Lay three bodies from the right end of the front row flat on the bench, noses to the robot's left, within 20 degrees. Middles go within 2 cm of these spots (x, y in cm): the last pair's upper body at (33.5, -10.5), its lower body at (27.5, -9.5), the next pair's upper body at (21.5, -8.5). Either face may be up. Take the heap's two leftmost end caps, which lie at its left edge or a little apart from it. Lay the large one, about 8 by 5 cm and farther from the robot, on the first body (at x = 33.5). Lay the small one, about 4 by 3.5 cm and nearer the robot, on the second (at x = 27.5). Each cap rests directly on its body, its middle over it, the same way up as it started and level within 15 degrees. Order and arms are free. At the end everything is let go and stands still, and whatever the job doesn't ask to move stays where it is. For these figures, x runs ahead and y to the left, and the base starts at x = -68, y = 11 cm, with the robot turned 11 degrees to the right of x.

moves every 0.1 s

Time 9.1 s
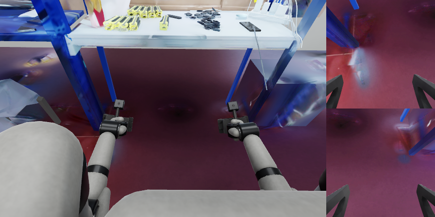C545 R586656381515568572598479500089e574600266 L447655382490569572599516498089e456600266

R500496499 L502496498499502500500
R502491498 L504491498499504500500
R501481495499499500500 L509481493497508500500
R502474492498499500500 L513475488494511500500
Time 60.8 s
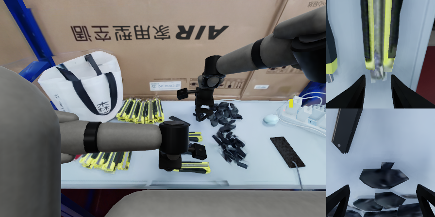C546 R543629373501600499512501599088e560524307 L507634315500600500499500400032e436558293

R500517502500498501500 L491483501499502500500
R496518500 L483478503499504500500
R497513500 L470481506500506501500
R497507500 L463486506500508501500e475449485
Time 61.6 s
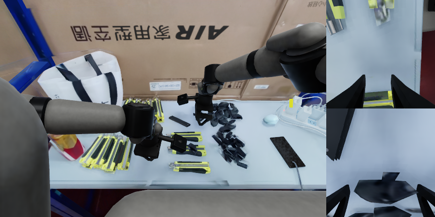C546 R543636372501600498511502599088e559529308 L490624319502600500482501402032e424535285

R497499502 L481497501499503501500
R497499502 L485497501500502501500
R498499501 L487498501500502501500
L491499498e500486497
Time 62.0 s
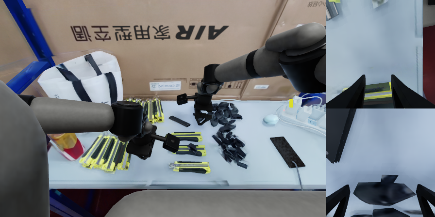C546 R542636373500600499510501600088e559529308 L485624320501600500478500402032e422531282

L491498500e501486498
L492497502500501500500
L492497502500502500500
L490498501
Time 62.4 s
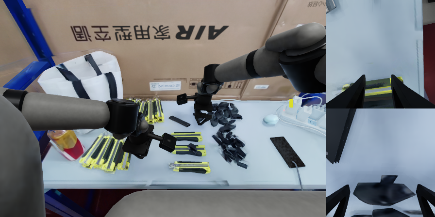C546 R542636373500600499510501600088e559529308 L483623320501600500476501403032e421528281

L492498500
L495499498
L497499498
L497500498
L498500498
L498500498
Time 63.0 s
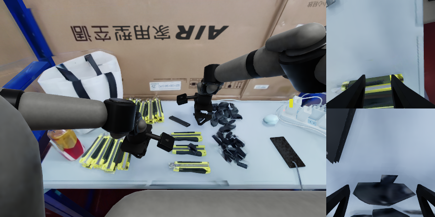C546 R542636373500600499510501600088e559529308 L482623320501600500476500403032e421527280

L498499499
L498499499
hold
hold
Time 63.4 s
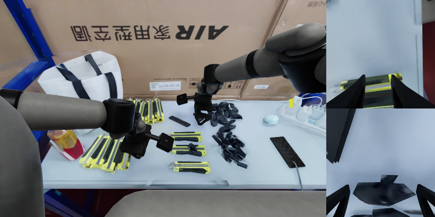C546 R542636373500600499510501600088e559529308 L481623320500600500476500403032e421527280

hold
hold
R500498500500500500460
R500499500500500500460
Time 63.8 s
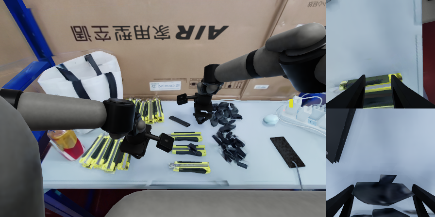C546 R542636373500600499510501600075e559529308 L482623320500600500476500403032e421527280

R500499500500500500460
R500499500500500500460
R500499500500500500460
R500495500
R500492500
